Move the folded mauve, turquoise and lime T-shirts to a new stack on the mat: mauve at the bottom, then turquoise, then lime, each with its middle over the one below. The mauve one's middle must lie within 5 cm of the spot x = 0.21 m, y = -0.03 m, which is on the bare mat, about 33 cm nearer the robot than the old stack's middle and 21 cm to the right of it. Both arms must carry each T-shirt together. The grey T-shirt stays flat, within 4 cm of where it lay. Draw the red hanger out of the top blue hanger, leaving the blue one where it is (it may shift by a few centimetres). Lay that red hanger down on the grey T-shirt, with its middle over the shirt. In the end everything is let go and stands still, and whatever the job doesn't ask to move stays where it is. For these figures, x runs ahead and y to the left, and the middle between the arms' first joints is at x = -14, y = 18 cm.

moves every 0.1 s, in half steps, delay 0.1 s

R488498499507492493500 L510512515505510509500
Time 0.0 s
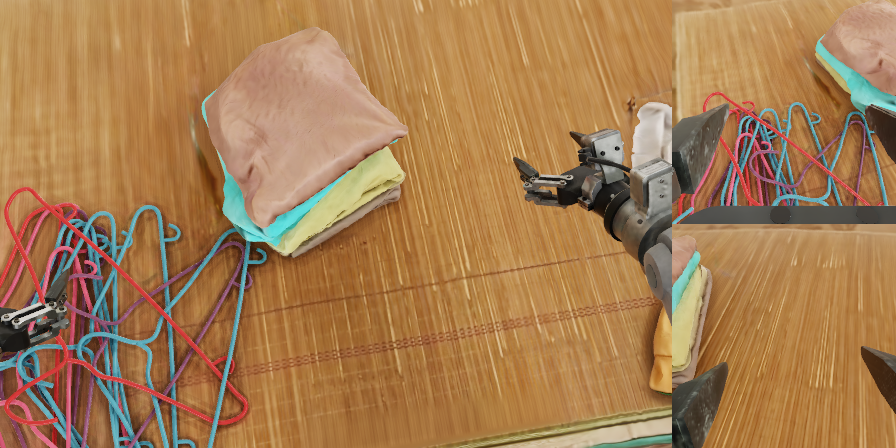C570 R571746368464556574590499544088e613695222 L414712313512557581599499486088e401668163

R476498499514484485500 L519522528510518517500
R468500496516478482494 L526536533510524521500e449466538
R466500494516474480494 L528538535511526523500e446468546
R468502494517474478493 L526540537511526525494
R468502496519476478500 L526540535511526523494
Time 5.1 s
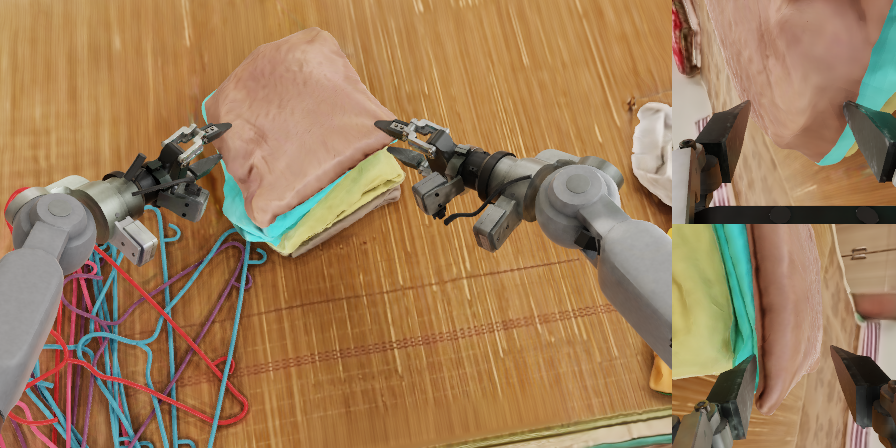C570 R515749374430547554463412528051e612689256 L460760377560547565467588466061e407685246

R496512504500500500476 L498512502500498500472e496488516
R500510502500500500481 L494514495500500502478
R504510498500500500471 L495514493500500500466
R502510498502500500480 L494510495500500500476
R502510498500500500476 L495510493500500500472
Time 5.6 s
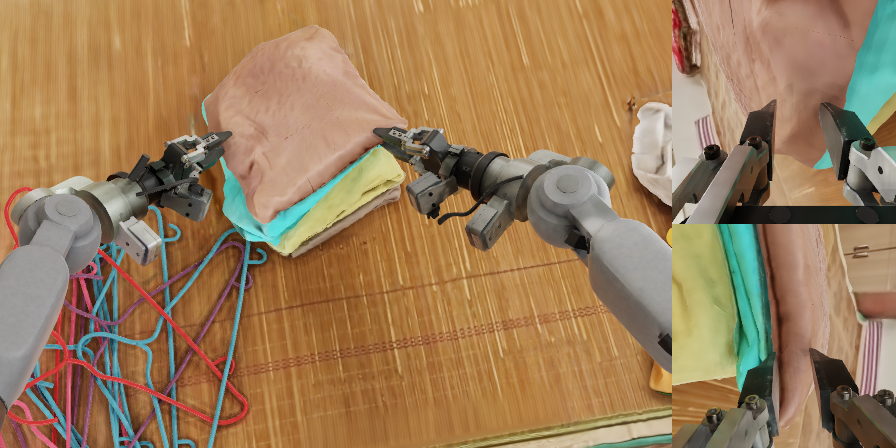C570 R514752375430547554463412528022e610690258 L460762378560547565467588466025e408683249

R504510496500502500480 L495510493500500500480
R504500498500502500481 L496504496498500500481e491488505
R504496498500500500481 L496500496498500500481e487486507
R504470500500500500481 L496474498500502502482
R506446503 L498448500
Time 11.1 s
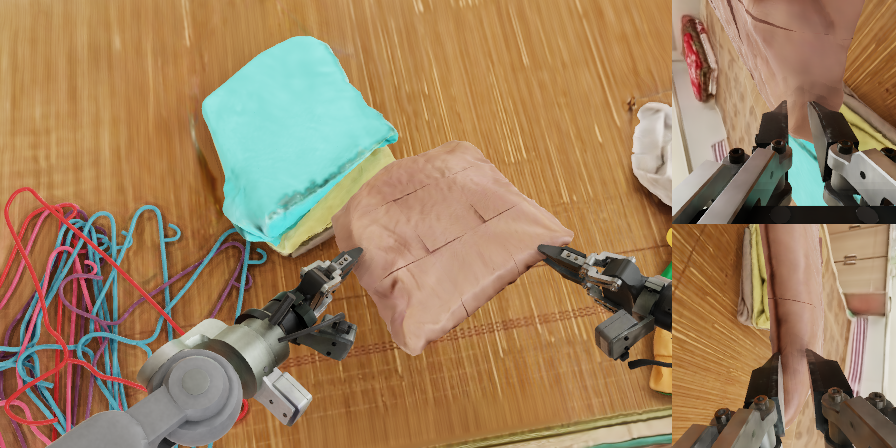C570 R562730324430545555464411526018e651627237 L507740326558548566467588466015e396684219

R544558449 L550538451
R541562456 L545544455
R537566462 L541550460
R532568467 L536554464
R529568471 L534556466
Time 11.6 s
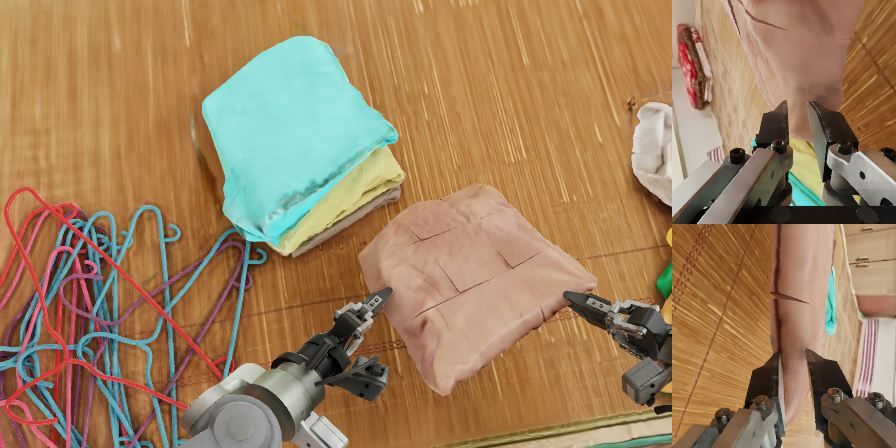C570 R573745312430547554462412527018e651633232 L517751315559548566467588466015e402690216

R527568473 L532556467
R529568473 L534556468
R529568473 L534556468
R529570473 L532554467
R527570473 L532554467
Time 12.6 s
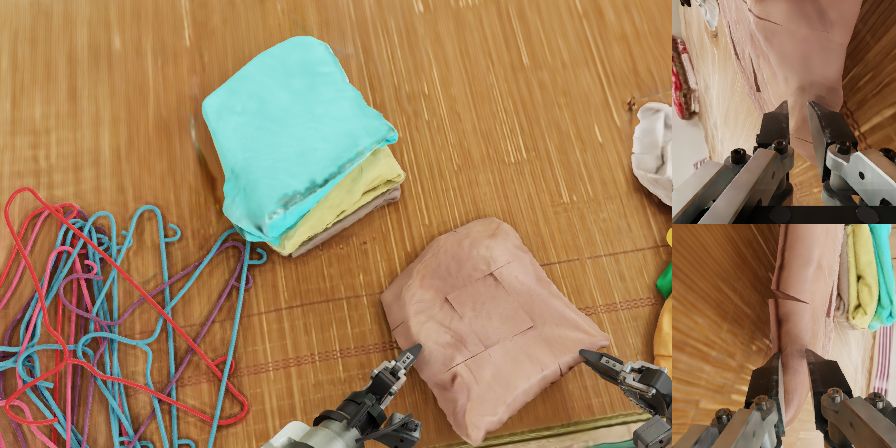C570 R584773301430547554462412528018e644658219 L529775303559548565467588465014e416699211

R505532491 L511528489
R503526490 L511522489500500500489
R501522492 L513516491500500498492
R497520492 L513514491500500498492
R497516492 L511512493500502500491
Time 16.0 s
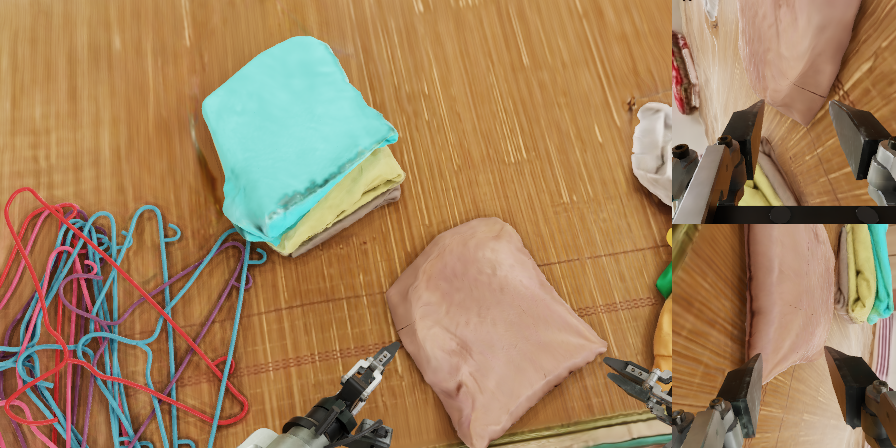C570 R592770296431547555463412528044e646653220 L518772302559548565467588465044e407694209

R466462530 L451454545
R457466543 L451458545
R454470549 L453460543
R451472555 L453466541
R449474557 L451470541
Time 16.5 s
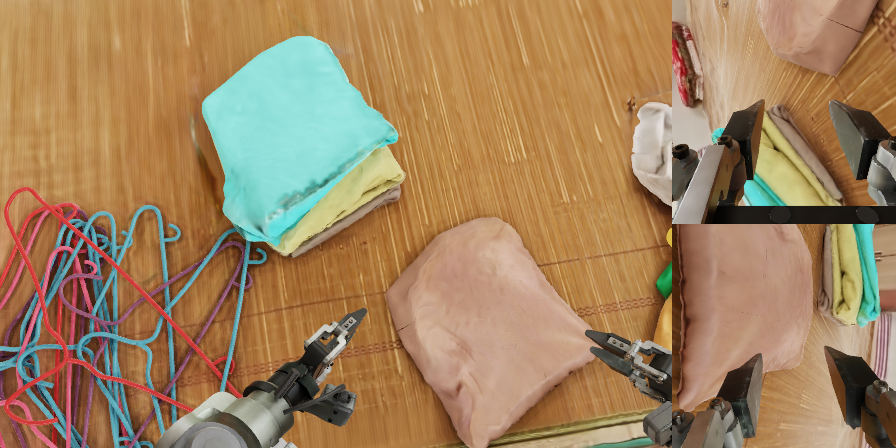C570 R583763305431548554462412529044e648648223 L506763311559548565467588465044e399687211

R449478559 L451476541
R447480558502500500500 L451480543
R447484558500500498500 L449488542
R447486558 L445496542
R445486560502500500506 L443500542500498504506
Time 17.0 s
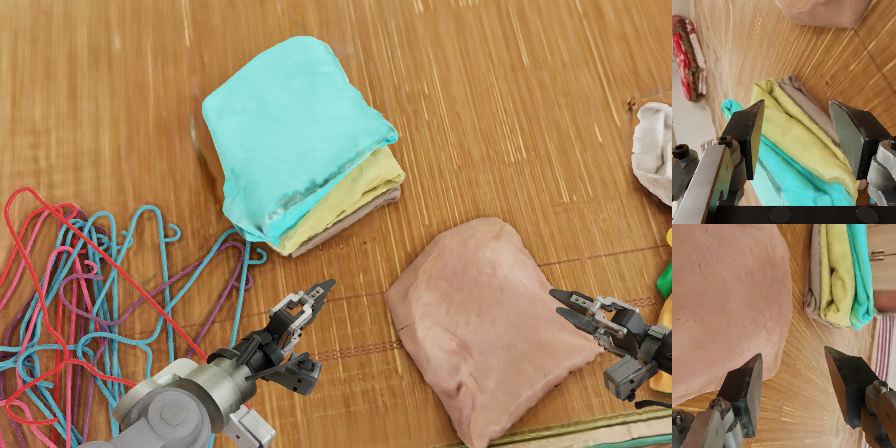C570 R572760318432549554460413529044e646653225 L496758320559547565468588466044e395683213

R447488560500500500506 L445500542500500504506
R445488558500500500507 L447500544500500502506
R447488560 L443502544
R445488558500500500500 L443502544
R447490558 L443502542
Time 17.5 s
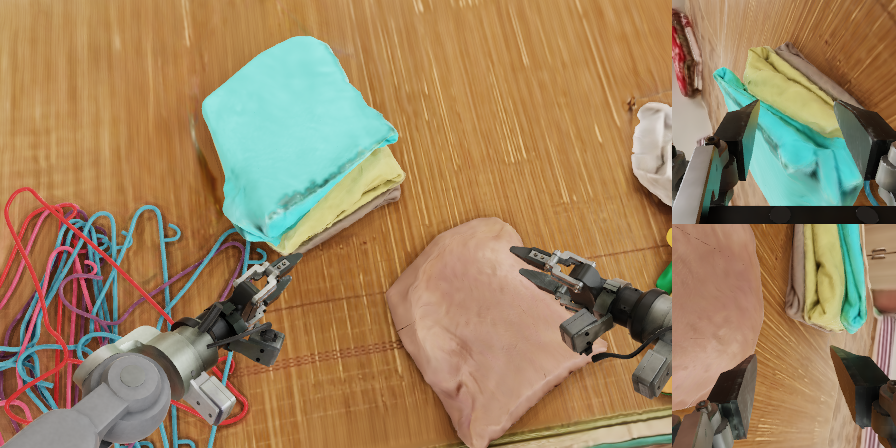C570 R560758332432551553459414530052e642663228 L484759329559548564466587465051e392680216

R449488561500500500500 L443500542
R449492559 L443500542
R449492559498502500506 L443500544500498502505
R449492559498502498506 L443502544500498502505
R447490558500500498507 L443500544500498502506
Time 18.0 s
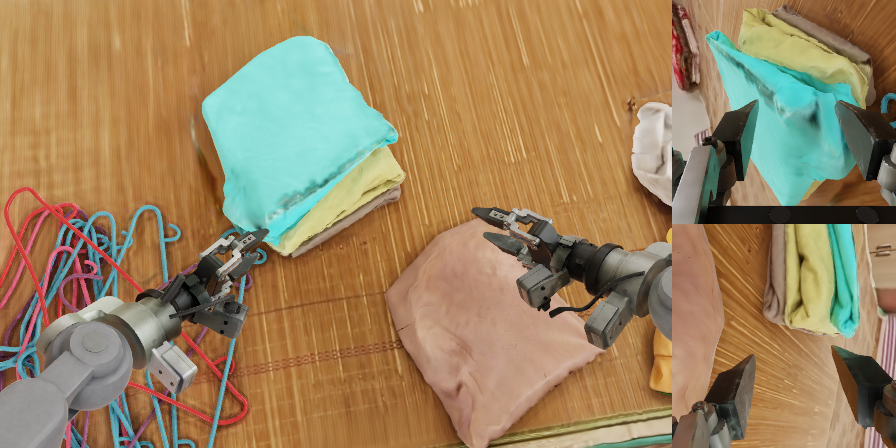C570 R547757346433553553458415532055e635673235 L473759337559549564466587465053e391678219

R449490559 L443500544
R451492559 L445498544
R451494559498500498500 L445500544e506504515
R449494559 L446502546
R447492558 L448504548500498502500
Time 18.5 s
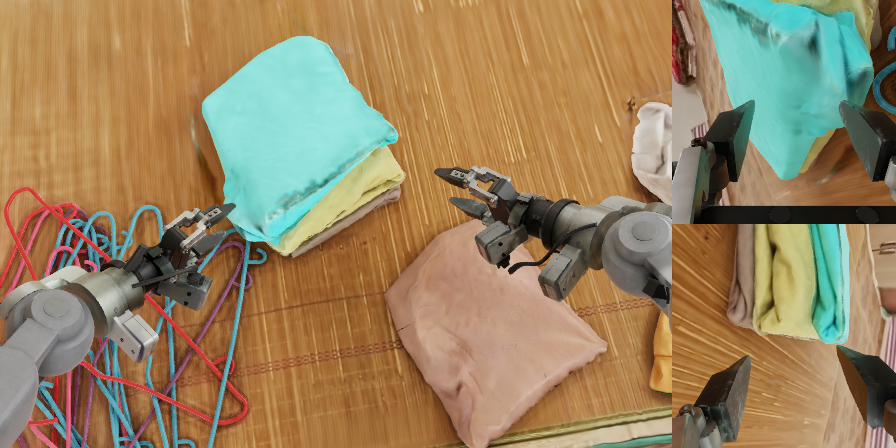C570 R537756358434554552456416532060e626681243 L462760346559550564466587464057e391677223

R448496552500500500505 L455510559500498502505
R450498551498500498505 L462514568500498502505
R457498541 L474518566
R466498530 L481518556
R476504519 L489520545
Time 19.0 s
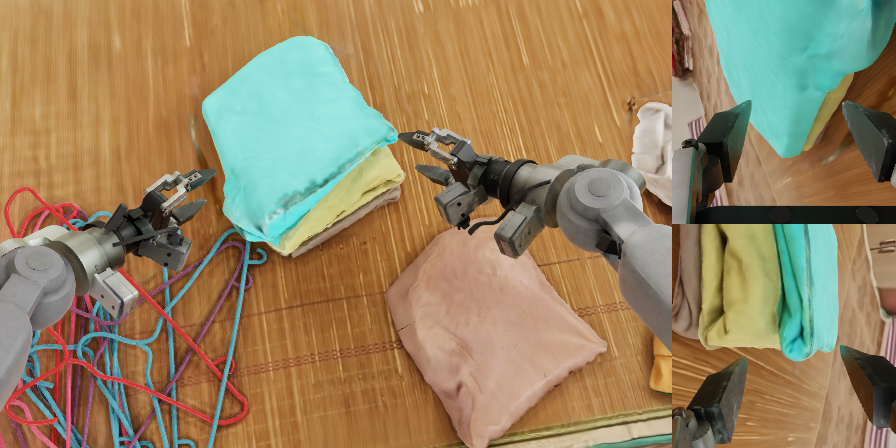C570 R524755371434555552456417533064e616687254 L454762360559550564465587464062e396680234

R487504511 L489512527
R489502509 L490510521
R491504509 L494510521
R489502509 L497508524
R491502507 L496506520e505490527
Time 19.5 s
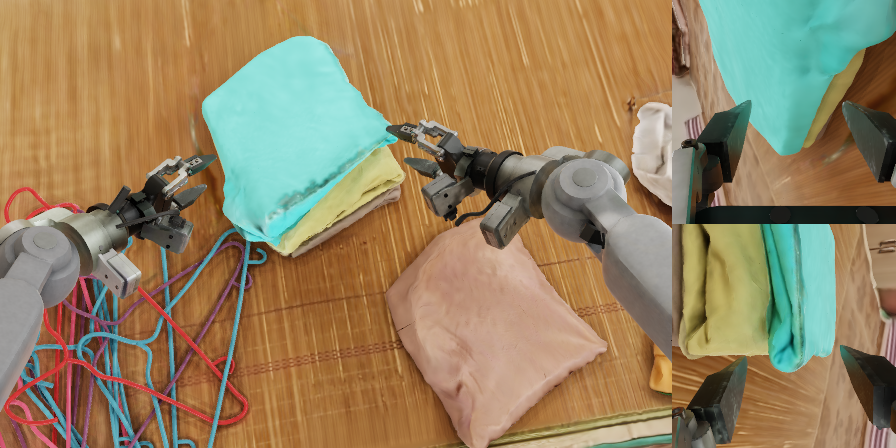C570 R520755374434555552456417533064e612689257 L454765367558550564465586464062e401682240

R491502505 L492506515e501488524
R491504505 L492508513
R493504505 L494508515
R493504505 L496506516
R496502504 L495502511
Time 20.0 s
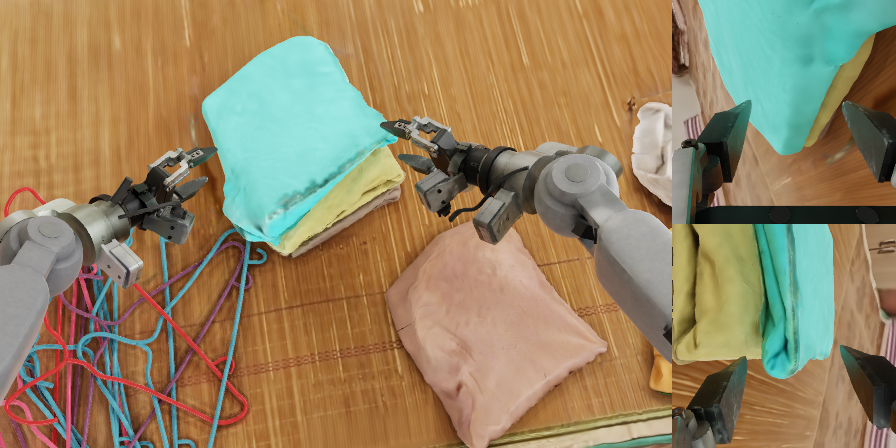C570 R518755375434555551456417533064e610689258 L454767371558550564465586464062e403681245

L493500505
L496500502
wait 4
R484510512 L512508516
R469520527 L527516529
R460516530500500502500 L537514532
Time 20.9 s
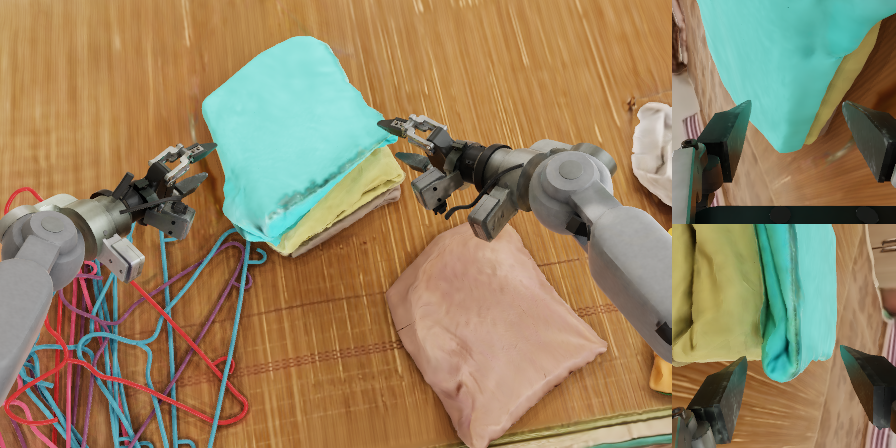C570 R516757377435556552455417533064e608690260 L455768373558550564465586464062e405681248

R463508528 L529510531
R480506518500498502481 L510510519500498500482
R489506507500498502481 L499510506500498500482
R504512500500500500464 L494512495500498500466
R503510494500500500474 L495512493500500500475
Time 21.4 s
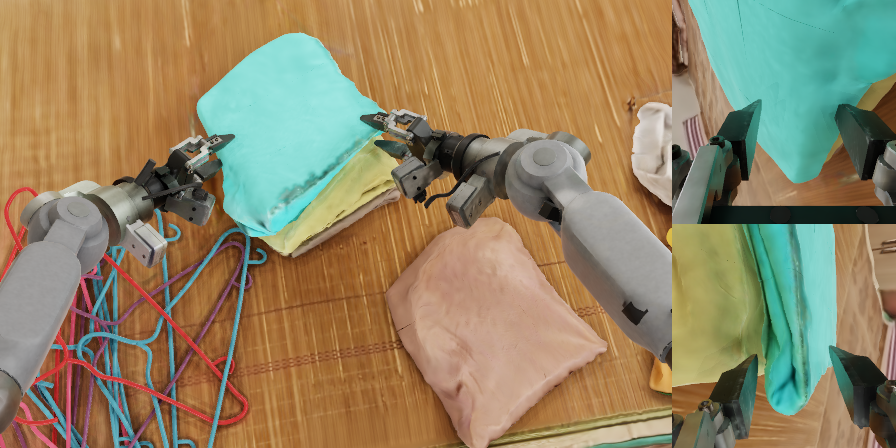C570 R511760381434555551456417533046e601691265 L459770378558550564465587464044e411683253

R503510494500500502465 L497512492500500500467e495492506
R505512493500500502476 L497512492500500500478e495492507
R505510494500500500474 L497510492500502502475
R504504496500500500477 L494506495498500502475
R502484498500500500477 L494488497498500502476
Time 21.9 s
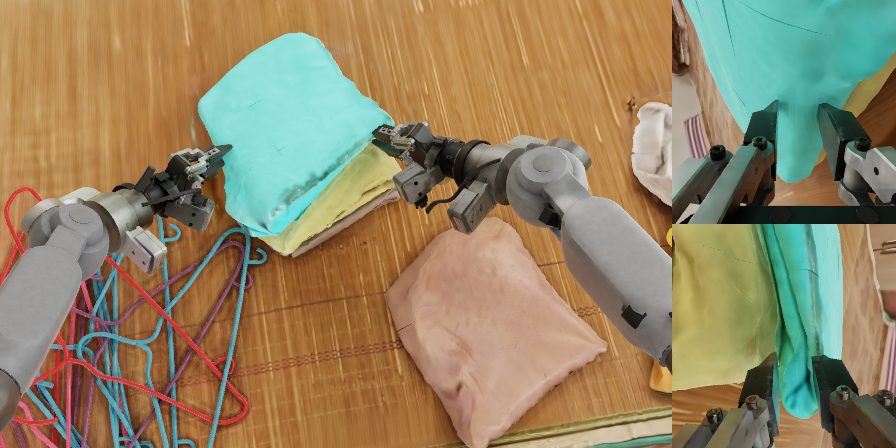C570 R512762380434555551456416533023e602692264 L459772377558549565466587464025e410682254

R502470498500500500477 L494472497
R504434502 L496440500
R507412505 L500412504
R507404507 L502402504
R507410507 L502408504
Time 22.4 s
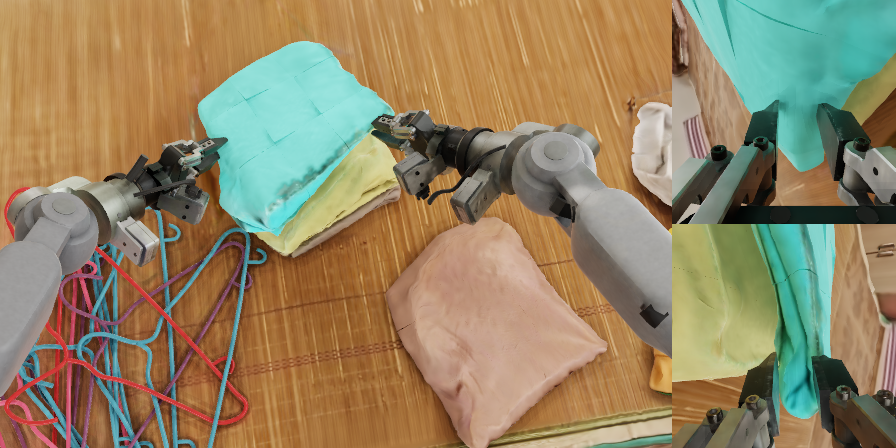C570 R511752379434556550456417534023e605690264 L459763376558551563465586463025e404679250

R507446505 L502444504
R505474507 L500476504
R506494503
R506498503
R504498502
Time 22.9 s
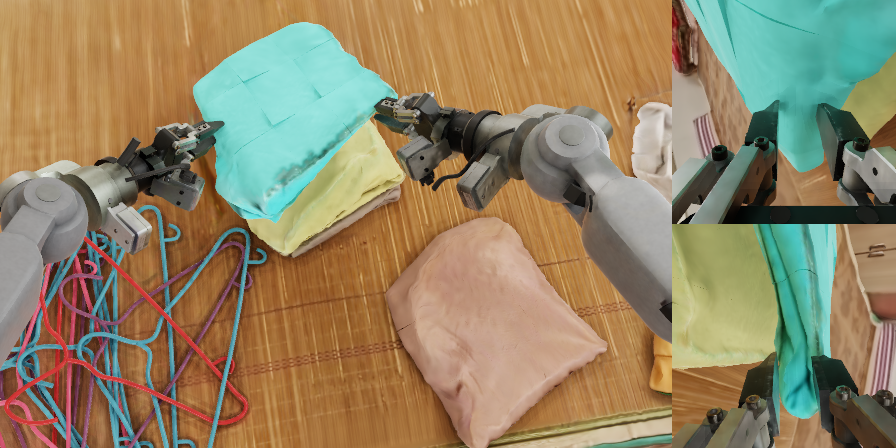C570 R511741380434555551456417533023e609688263 L459752377558550564465586464024e399675247

R504498502
R504498502
R504498502
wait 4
R518498484 L516498484
R536498466 L532496467
R552502452 L550496451
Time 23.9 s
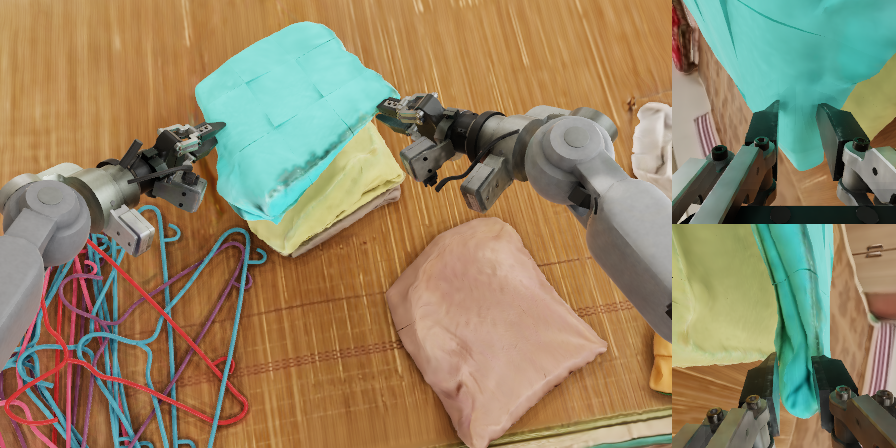C570 R513740378433554551456416533023e611687261 L460751375558550564465586464024e398675246

R554502448 L554494448
R556502448 L557494446
R556502448 L557494444
R557504446 L557498444
R557504446 L559500442
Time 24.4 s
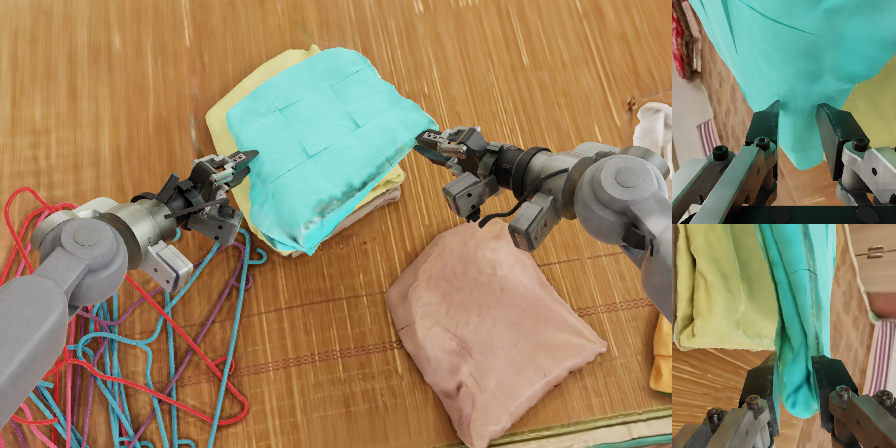C570 R526740366433554551457416533023e624682250 L473749363557550565465587464024e395676238

R557506446 L559500442
R557506446 L559500442
R557506444 L559502444
R557506444 L559502442
R555506444 L557502442
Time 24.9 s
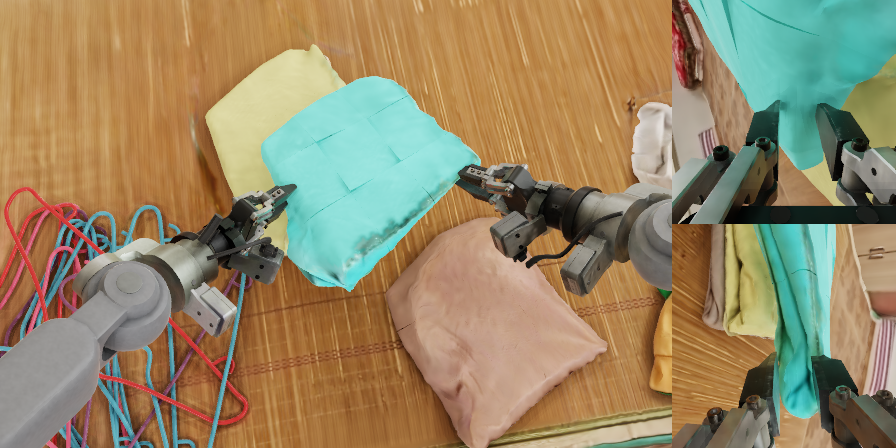C570 R539740353433554551457416532023e635671240 L486749350557550565465586464024e394678232

R555508444 L557502442
R555508444 L559502442e511520475
R557510444 L559502442e513522475
R557512444 L559502444
R557516444 L558504446
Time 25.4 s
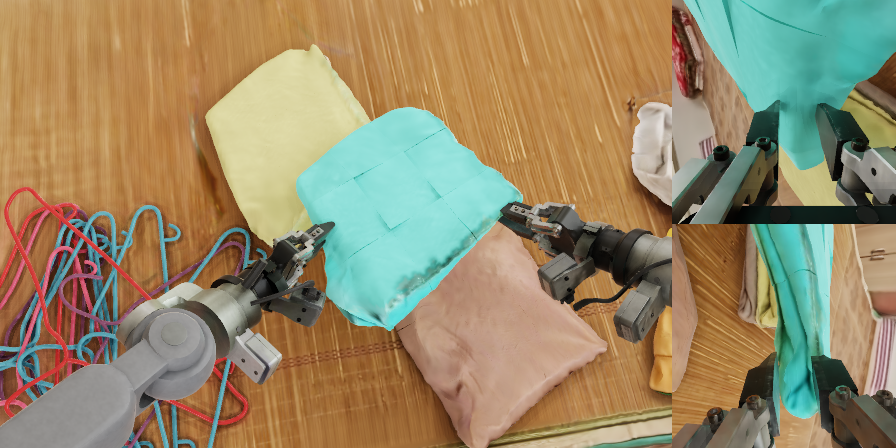C570 R552740340433554551457416532023e644657232 L499750337557550565465586464023e396682227

R557524444 L559512444
R555530444 L557516446
R555538446 L557520446
R555544446 L556522448
R552548448 L554524448
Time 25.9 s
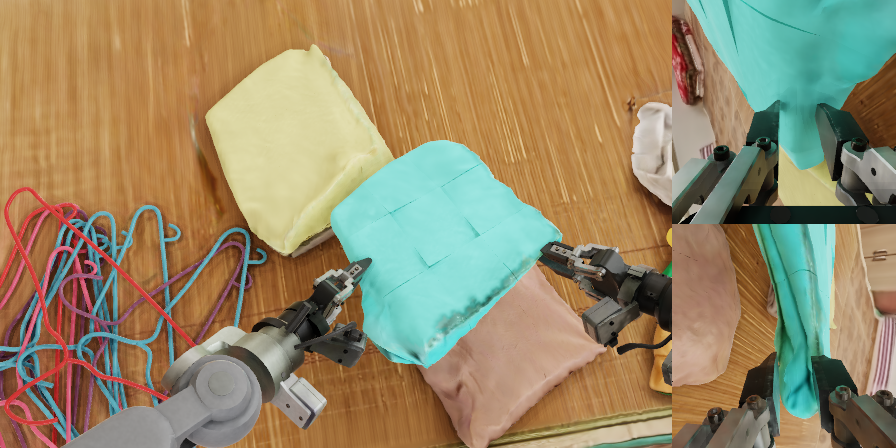C570 R564744328433554551457416532023e649644230 L511753325557550565465586464023e400687224

R552552450 L552526450
R550554451 L552530452
R550556453 L550532453
R548558451 L547534455
R546558451 L548532453
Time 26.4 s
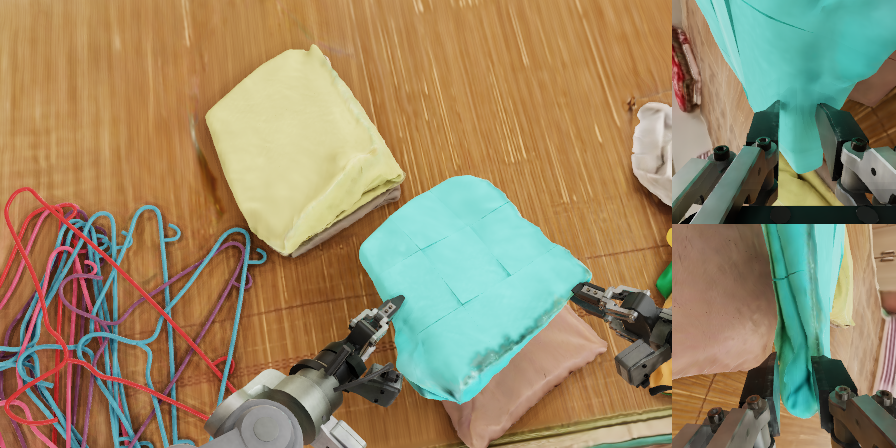C570 R575754318433554551456416531022e649642228 L522760314557551565465586464023e406692221

R544558453 L545534457
R539552458 L541530462
R530540469 L531522473
R519538478 L522522482
R512538483 L517524488
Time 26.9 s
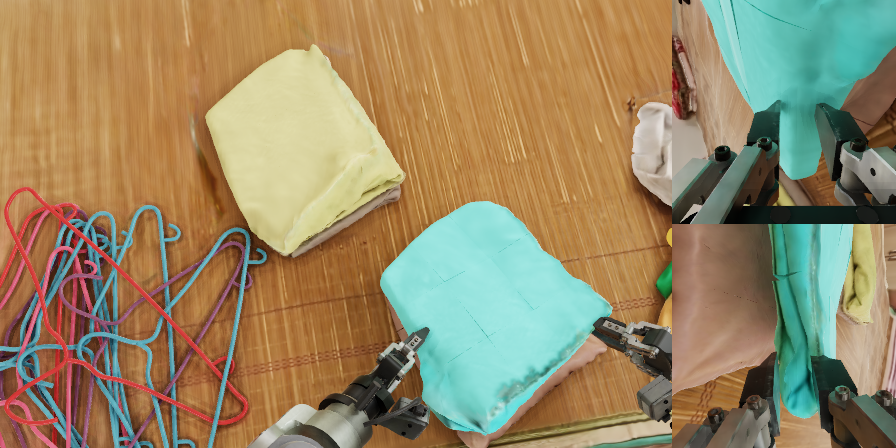C570 R584763310433554551456416532022e648647225 L530767306557551564465586463023e412697219

R510536485 L513524489
R507530489 L511520491
R507524491 L511514493
R505520491 L511512495
R505518491 L511508495
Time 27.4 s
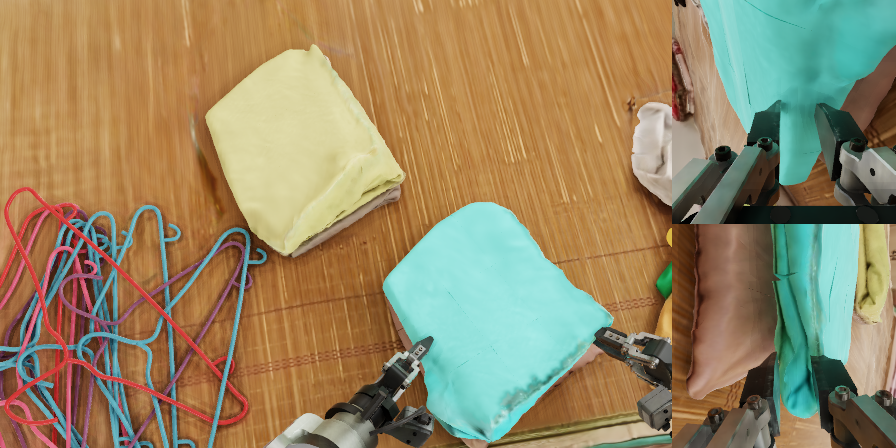C570 R586770308434554551456416532022e646652223 L532773304557551564465586463022e415698218

R503508490498500500514 L507500495500500498514e505504491
R503502490 L503494494
R503496492498500500521 L502488496500500498522
R501494492500500502513 L507484495502502498514
R499498492500500502507 L509488495502502498508
